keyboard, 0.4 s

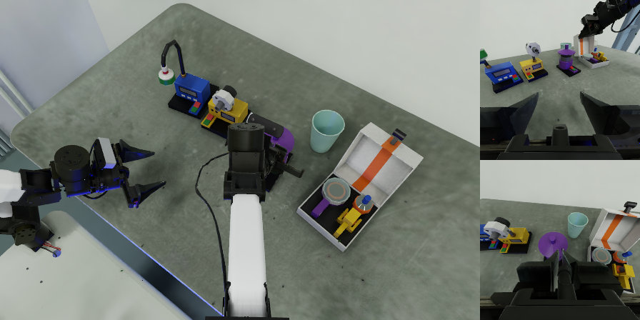R 77 648 405, 38 62 69, 87 1 -48, 4. L -197 711 386, 85 35 39, 41 0 -91, 83. Camera 821, 0 87 50, 100 0 0

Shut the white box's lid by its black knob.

R> d80 r68 w6 i3 e5 l2 z14
